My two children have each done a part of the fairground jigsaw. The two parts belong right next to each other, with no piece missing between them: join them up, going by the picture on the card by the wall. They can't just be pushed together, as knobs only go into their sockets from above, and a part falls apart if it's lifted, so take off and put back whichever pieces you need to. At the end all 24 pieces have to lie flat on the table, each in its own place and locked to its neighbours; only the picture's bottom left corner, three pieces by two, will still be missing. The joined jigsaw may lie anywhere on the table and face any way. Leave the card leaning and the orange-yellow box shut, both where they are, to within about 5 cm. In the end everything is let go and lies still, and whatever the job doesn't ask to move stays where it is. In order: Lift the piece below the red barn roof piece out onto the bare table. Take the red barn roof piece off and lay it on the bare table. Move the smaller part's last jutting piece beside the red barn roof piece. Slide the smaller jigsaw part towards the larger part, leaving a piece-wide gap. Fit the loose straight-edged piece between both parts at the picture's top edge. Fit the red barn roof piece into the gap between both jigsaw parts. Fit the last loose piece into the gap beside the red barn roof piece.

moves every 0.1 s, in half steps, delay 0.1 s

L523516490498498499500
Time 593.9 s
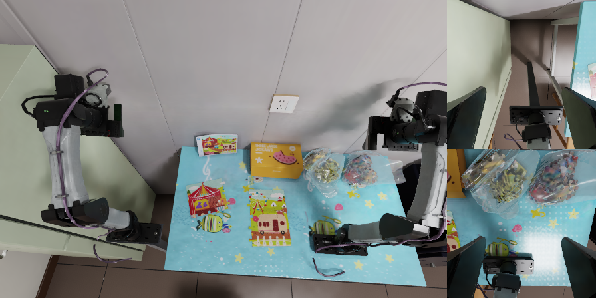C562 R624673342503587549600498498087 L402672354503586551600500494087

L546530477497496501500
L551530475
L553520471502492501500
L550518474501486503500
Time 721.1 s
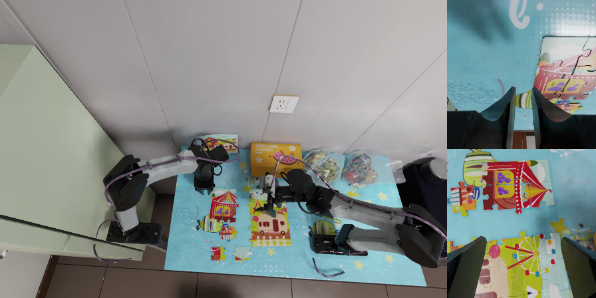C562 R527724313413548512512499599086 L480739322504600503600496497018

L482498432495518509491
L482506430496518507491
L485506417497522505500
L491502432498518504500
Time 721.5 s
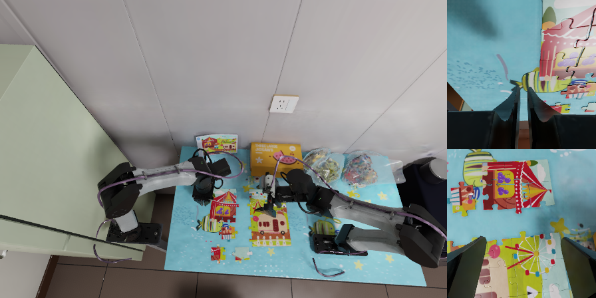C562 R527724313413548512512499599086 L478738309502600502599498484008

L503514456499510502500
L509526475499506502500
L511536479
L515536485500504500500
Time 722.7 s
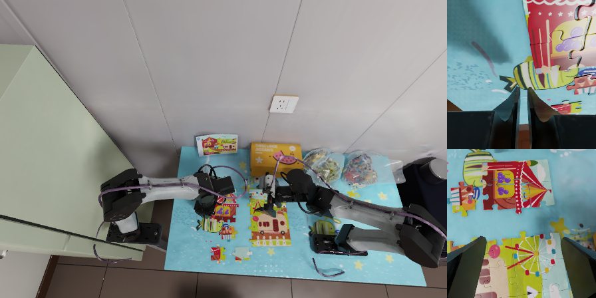C562 R527724313413548512512499599086 L480744301503600502597497475008

L505528498
L504524497
L504522497
L502522496
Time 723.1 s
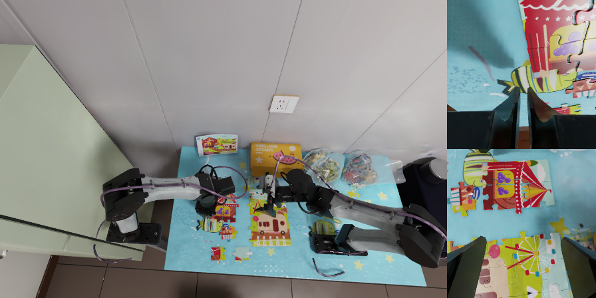C562 R527724313413548512512499599086 L480745301503600502597497475008

L504520497
L502520496
L502520496
L502520496
L502520496
L502520496
L501518498
L503512499
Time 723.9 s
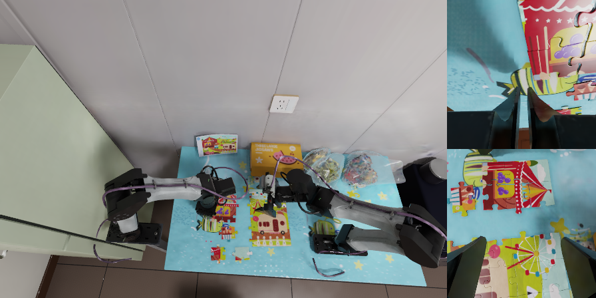C562 R527724313413548512512499599086 L480746300502600501597499475008

L502504501
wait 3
L500508500
L498514499501502498500
L498514499
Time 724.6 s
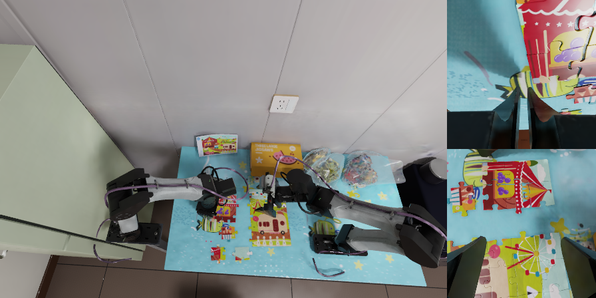C562 R527724313413548512512499599086 L481747300502600501597499475008

L498512499
L504508502
L502506501
L500504500
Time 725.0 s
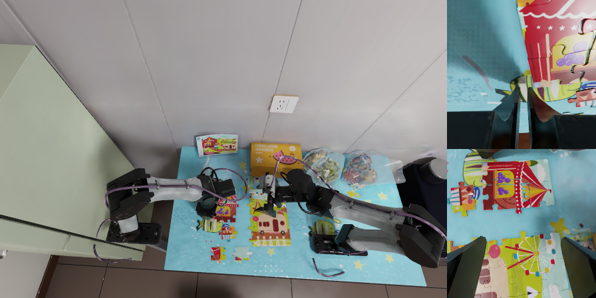C562 R527724313413548512512499599086 L480749300502600501597498475008

hold
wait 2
L496510500498500504500
L492518498498500508500
L492516498498500508500
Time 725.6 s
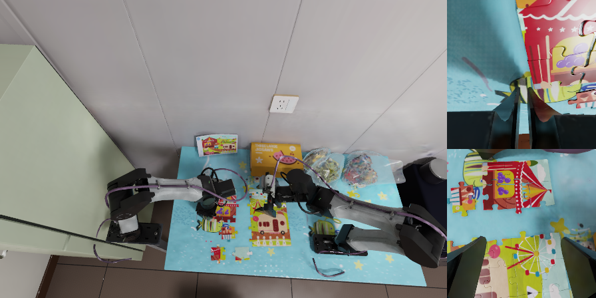C562 R527724313413548512512499599086 L480750300502600501597499475008

L492514498498500508500
L492516498498500508500
L492516498498500508500
L492516498498500508500
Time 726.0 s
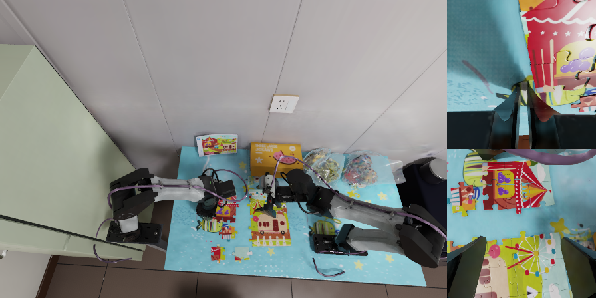C562 R527724313413548512512499599086 L480751300500600501597500475008

L492516498498500508500
L496508500498500504500
L499500502500500500500
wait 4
L499498502500500500507
L499498502501500498507
L500498500501500498512
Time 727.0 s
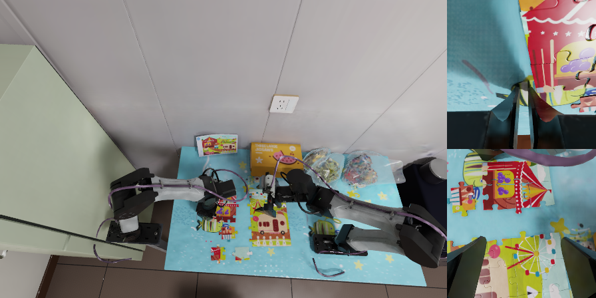C562 R527724313413548512512499599086 L480751300500600500597500475012

L500498500501500498508
L502498501501500498505
hold
hold
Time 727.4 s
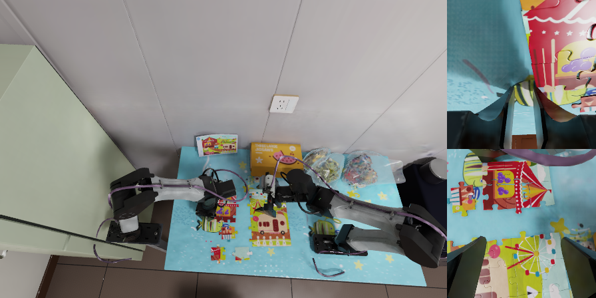C562 R527724313413548512512499599086 L480751300499600500597501475021

hold
L502498501501500498507
L502498501501500498507
L502498501501500498505
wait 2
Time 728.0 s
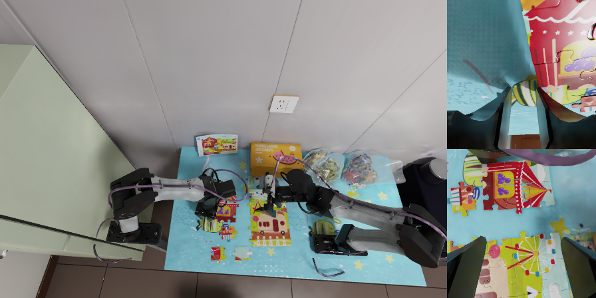C562 R527724313413548512512499599086 L480751300499600500597501475028

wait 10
L501498503500500500508
L502498501500500500508
L502498501500500500505
hold
hold
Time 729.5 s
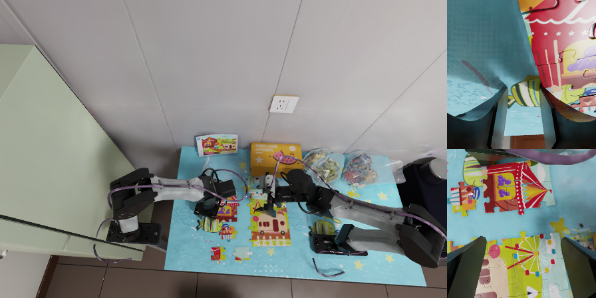C562 R527724313413548512512499599086 L480751300500600501597500475036

hold
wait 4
R500500487500502500500 L499498502500500500488
R500500470500506500500 L499498502500500500488
R501502451500510500500 L500482500500500500493
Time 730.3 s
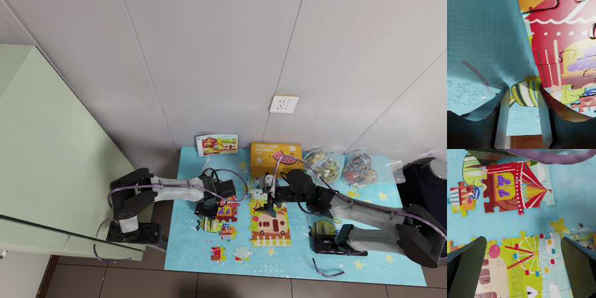C562 R527725311413549512513499599086 L480751300500600501597500475025

R502494440501514503500 L500464500
R501488437503520504500 L499440502
R501488437502526505500 L499418502
R501492442500530504500 L504430509500512500500
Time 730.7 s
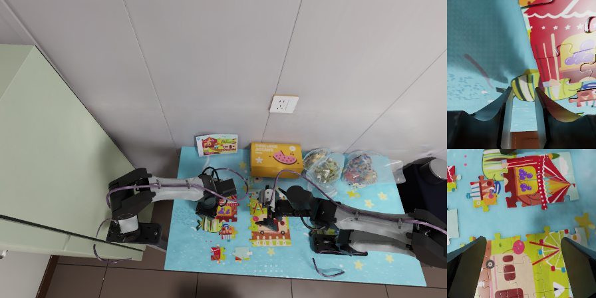C562 R526726297414549512513498599086 L481745301502600501597499475024

R505494451500532504500 L505454516498524504500
R505494469500532504500 L506480523499536506500
R508494477500530504500 L505494530498542508500
R508494497500526504500 L504504531497546510494
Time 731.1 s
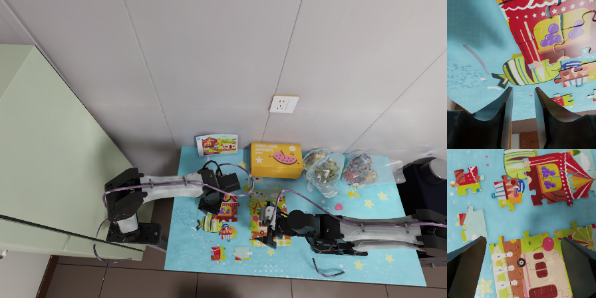C562 R526726287415549518519498598086 L485739302505600502594496465024

R510494507501520503500 L504504536499548511494
R510494515501516503500 L506500539497550510494
R508494511501510503500 L509500543498552508500
R508494506499508502500 L509502543498552508500
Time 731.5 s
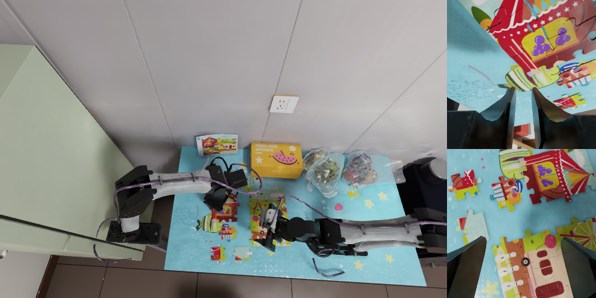C562 R526726287416549524526497596086 L489738306505600501583497445017

R506496505 L506504544499554511500
R507496504 L507504542499556511500
R507494504 L508506545499556511500
R507496504 L507506547499556511494
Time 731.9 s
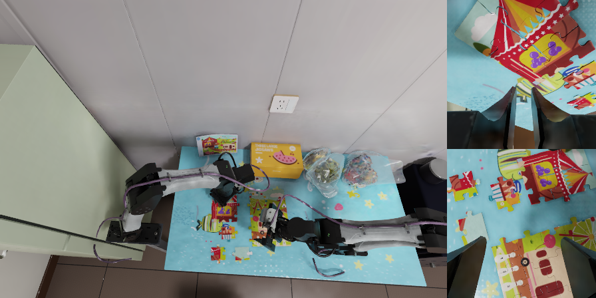C562 R526726287416548525527498596086 L494738312505600501567497426017

R507496504 L506508548499556511494
R507496504 L506508548500556509495
R507496504 L506510548499556511500
R507496504 L506510548499554511500
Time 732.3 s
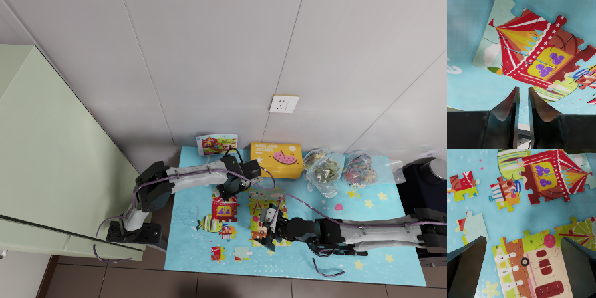C562 R526726287416548525528498596086 L498738317506600501545498411010

R505498503 L508510549499554511500
R506502501 L504512547499554511500
R504504500 L503512547499552511500
R505504498 L504514545499552511500
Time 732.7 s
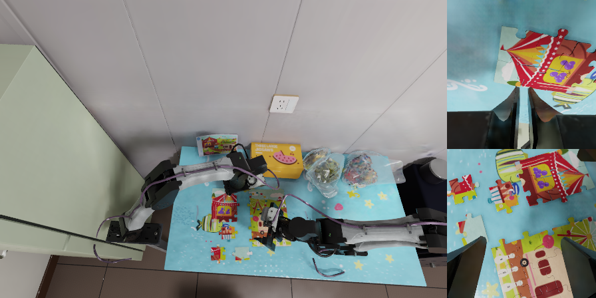C562 R526725287416547527529498596086 L503737323506600500521499402009

R504504497 L504514545499550511500
R504502497 L504516545499550511500
R504504497 L502516544499548511500
R503504499 L497528539496540512500
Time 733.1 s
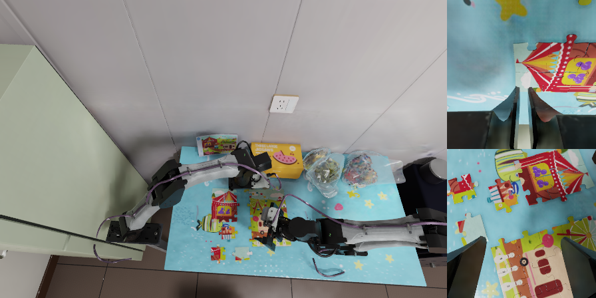C562 R527725288416548527530498595086 L506738328506600500497500400009

R503504499 L492538532496532512500
L489544526496524512500
L489538521497518510500
L491534518498512508500
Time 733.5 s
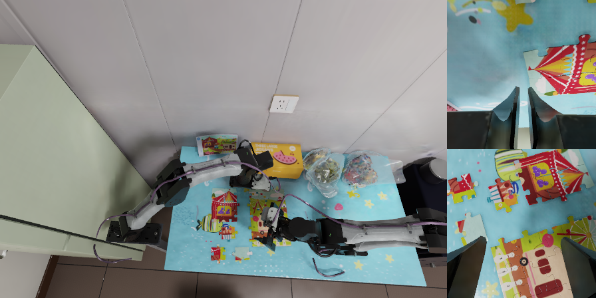C562 R527725288416548527530498595086 L507741331503600499481499402009

R501502498 L492534516499506506500
L492538516499504506500
L490542515
L488546514499502506500
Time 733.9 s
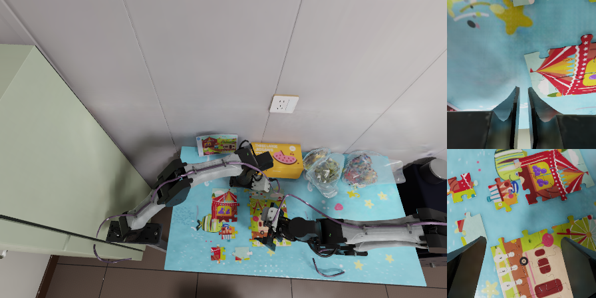C562 R527725288416548527530498595086 L508741331504600499479499402009

L488546514499500506500
L490540515
L492534516
L490532515499500506500
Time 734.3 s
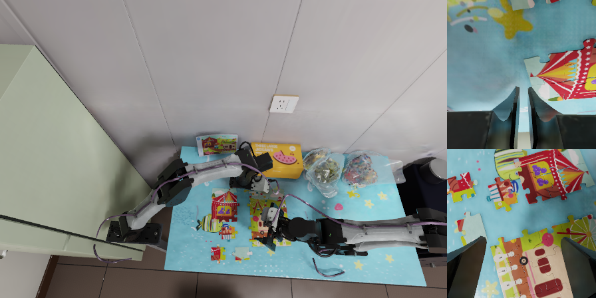C562 R527725287417548527530498595086 L508743331504600499479500402009

L486532513498500508500
L486532513498500508500
L486532513499500506500
L488530514499500506500
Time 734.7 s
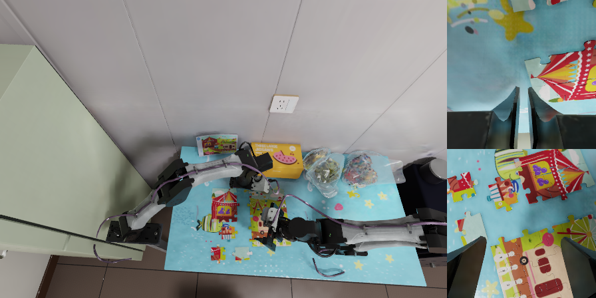C562 R527725287417548527530498596086 L508744331504600499479500402009

L486530513499500506500
L488528514499500506500
L488528514499500506500
L488526514499500506500
L488526514499500506500
L488526514499500506500
L488526514499500506500
L488528514499500506500
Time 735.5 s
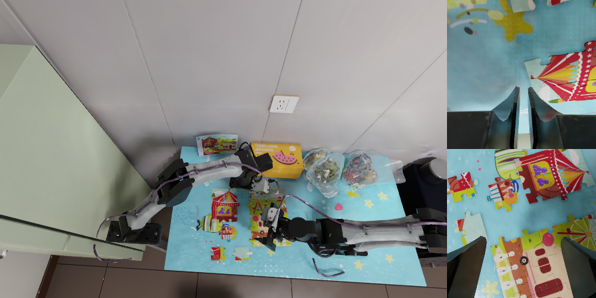C562 R527725287417548527529498596086 L508744331504600499479499402009

L489524512
L492518507
L495510504
L495510504
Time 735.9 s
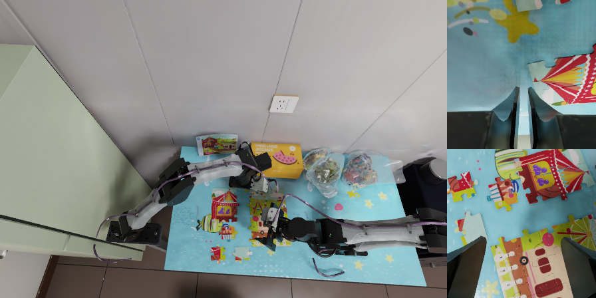C562 R527725287417548527529498596086 L507746332502600498479499402009

L495510504
L495510504
L495510504
L495508504
L494508503
L495506502
L496506503
L496504503
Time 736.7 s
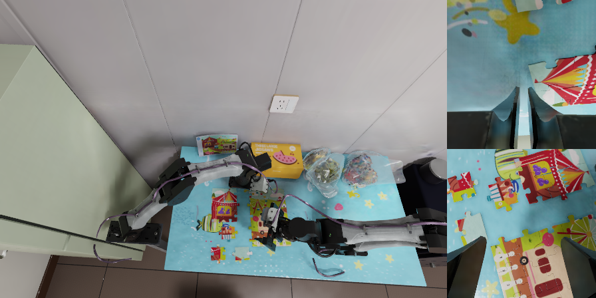C562 R527725287417548527530498596086 L506747332501600498479498402009

L496504503
L496504503
L496504503
L497502501
L497502501
L496502503
L497502501
L497502501
L496502503
L495508504
L492512507
L491514509497498501500
L492512507
L497510505
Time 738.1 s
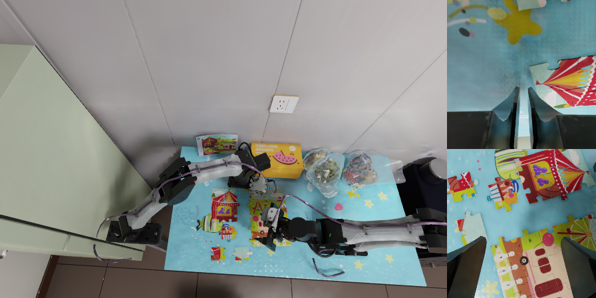C562 R527725287417548527530498596086 L505748333501600498479498402009

L499508502
L501506498
L499506497
L499504497
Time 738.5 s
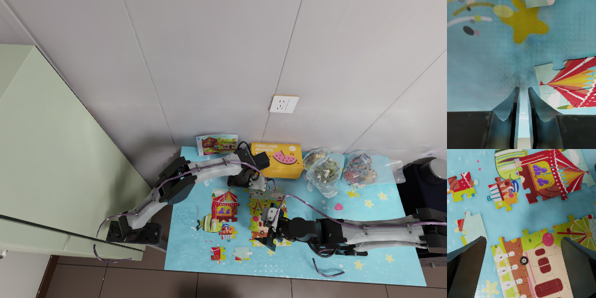C562 R527725287417548527530498596086 L505749334501600498480498402009

L499504497
L499504497
L499504497
L499504497
L499504497
L499504497
L499504497
L499504497
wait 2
L496512498498500504500
L495520497497500505500
L495518497
L495518497497500505500
L493524496497500505500
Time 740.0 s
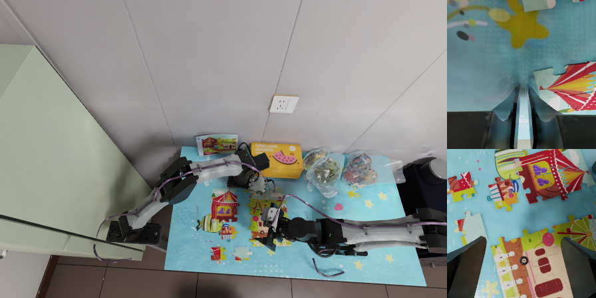C562 R527725287417548527530498596086 L505751334500600497480497402009

L493524496497500505500
L493524496497500505500
L493524496497500505500
L496512498498500504500
L500500500500500500500
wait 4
L500498500500500500505
L502496501500500500505
L502496501500500500509
L502496501500500500506
L503496499
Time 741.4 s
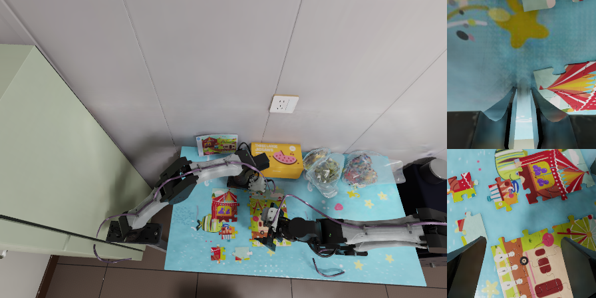C562 R527725287416548527530498596086 L505751334500600497480497402017

L502496501
L502496501
L502496501
L503496499500500500506
L502496501500500500507
hold
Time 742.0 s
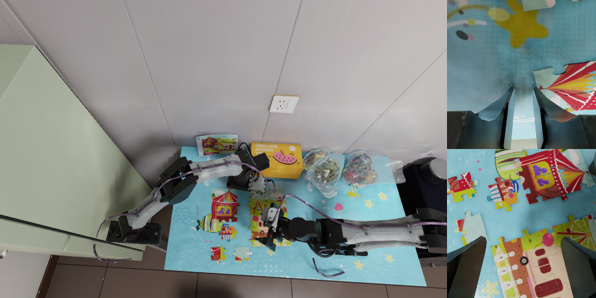C562 R527725287416548527530498596086 L505751334499600497480497402023

L502496501
L502496501
L502496501
hold
hold
L502496501
L503496499
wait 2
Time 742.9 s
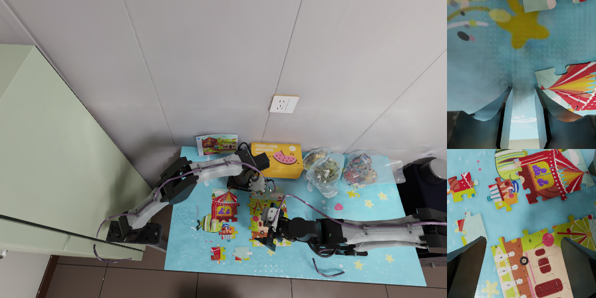C562 R527725287416548527530498596086 L505751334500600497480497402025

hold
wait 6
L498498499500500500492
L500498500500500500492
L500498500500500500495
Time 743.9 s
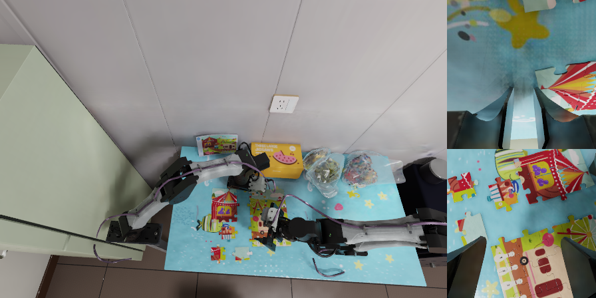C562 R527725287416548527529498596086 L505751334499600497480497402020

hold
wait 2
L500500500500500500505
L500500500500500500505
hold
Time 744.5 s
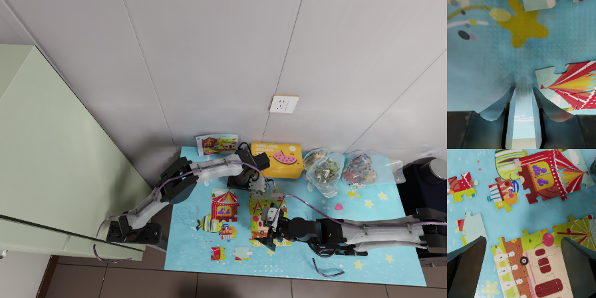C562 R527725287416548527529498596086 L505751334499600497480497402020

hold
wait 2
L500500500501500498506
L500500500501500498506
hold
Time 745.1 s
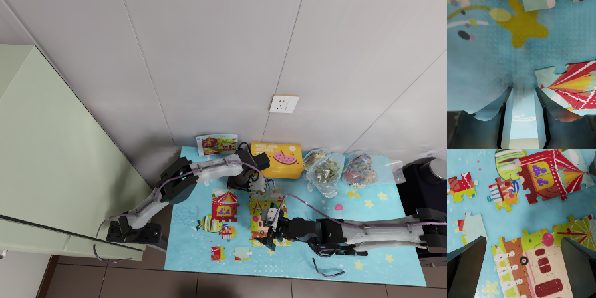C562 R527725287416548527529498596086 L505751334499600497480497402026

hold
hold
hold
hold
hold
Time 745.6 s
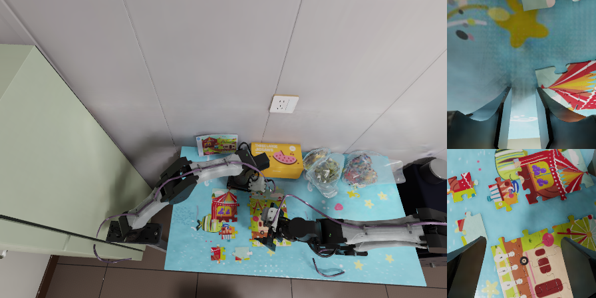C562 R527725287416548527529498596086 L505751334499600497480497402028

hold
hold
hold
hold
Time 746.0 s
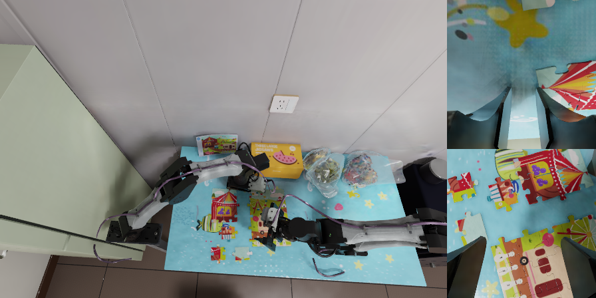C562 R527725287416548527529498596086 L505751334499600497480497402028

hold
hold
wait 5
R496504491497496489500 L502498501500500500488
R491508482493492478500 L502498501500500500488
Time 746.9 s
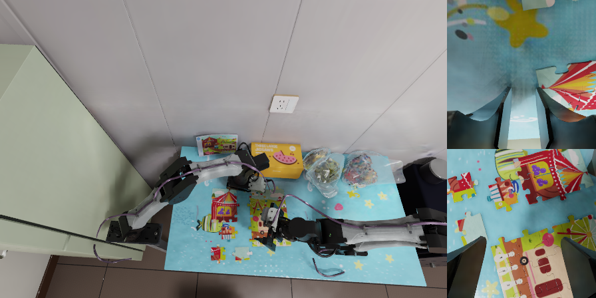C562 R527725287417548527529498596086 L505751334500600497480497402025

R488514476492488469493 L502482501500500500493
R493524469489486460493 L500464500
R502534465488486453492 L500440500
R507538461487484451500 L499416502
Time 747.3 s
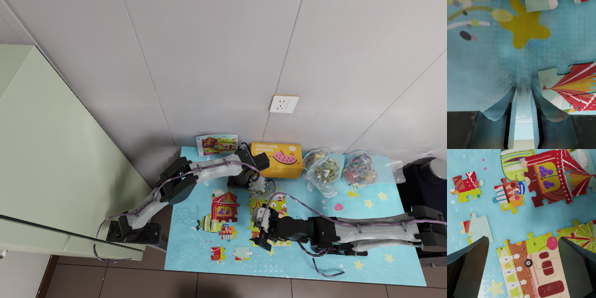C562 R522724285422558523526497597079 L505750334500600498479498402016

R511540461487484448493 L471414491498486504500
R513542462486484445495 L438420481497474505500
R516542461487484443493 L411428472496462507500
R518542457488484442500 L405432471497454505500
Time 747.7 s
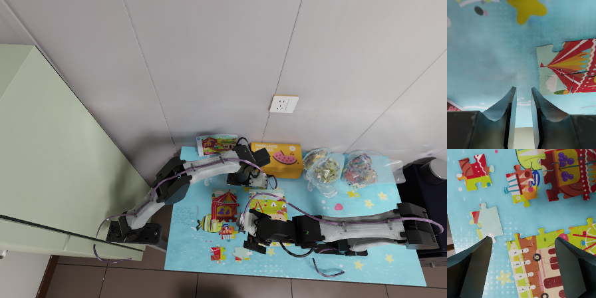C562 R518726281435574515519497598071 L503741334502600499484499401016

R522542457488484442493 L408438472498450504500
R526542459490484441500 L413446472496446503500
R535536471493488453500 L442464481499460502500
R537536472493488453500 L445466480500458500500
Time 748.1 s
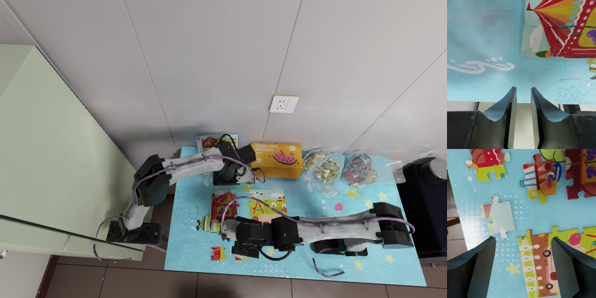C562 R514729276451587508512498599064 L489732330501600498505498400016

R537534472493486449500 L438468476500456500500
R528528476494488459500 L447472481497462501500
R532532474495488454500 L445466485501458498500
R539532473495488450500 L438468481501454498500
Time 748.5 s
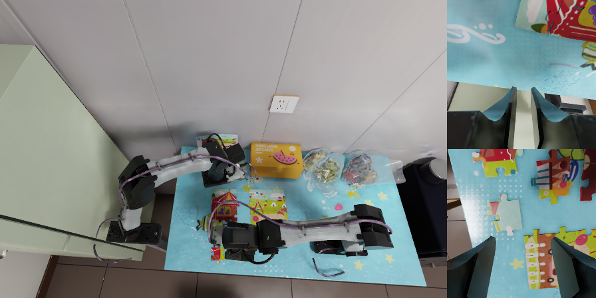C562 R513732272466594504506498600064 L480728327501600499525499403016

R534526477495490457500 L444478478499462502500
R537530477496488455500 L443474479500460500500
R544528476497488449500 L437476478500454500500
R538524479495490457500 L443484479497462501500
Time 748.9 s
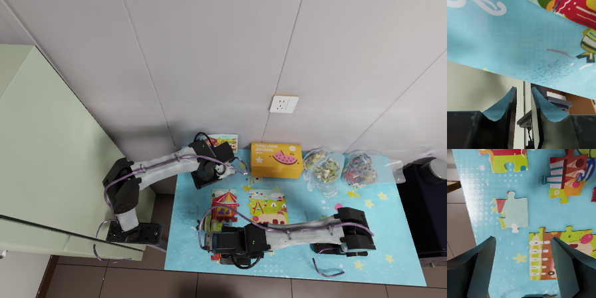C562 R510734269477597503502498600064 L471726324501600499540499408016

R543550482497492458500 L442482481500458500500
R553570485498492456500 L438484476500456500500
R545570487496494464500 L423490471499450502500
R543562491497496471500 L422488473500448500500
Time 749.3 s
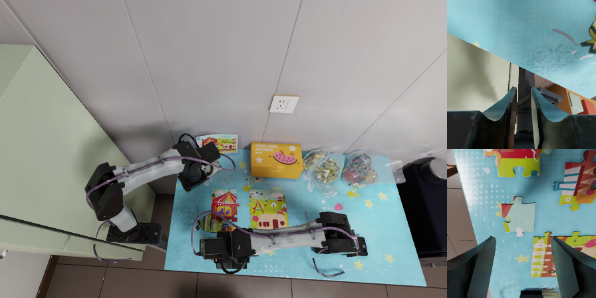C562 R510742267491600502497498600064 L459725320501600500559499419016

R541536494498498478500 L451488481500460500500
R539528495498498483500 L457494482498464499500
R539530495498498483500 L459498483497468501500
R539532495498498483500 L452500479497468501500
